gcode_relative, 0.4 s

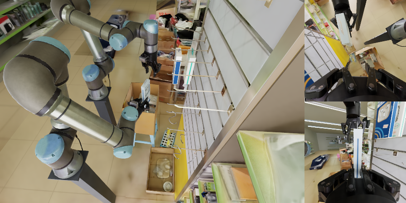R 388 120 1287, 33 93 -13, 94 -34 0, 19. L 418 255 1387, -1 1 -100, -85 53 1, 57. Camera 477 -543 2009, -4 66 -75, 100 7 0

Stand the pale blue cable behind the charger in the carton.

T1 G91 G1 X0.0 Y0.0 Z0.0 A0.0 B0.0 C0.0 S0.3
T2 G91 G1 X-15.0 Y-78.8 Z46.9 A0.0 B-0.1 C7.2 S55.9
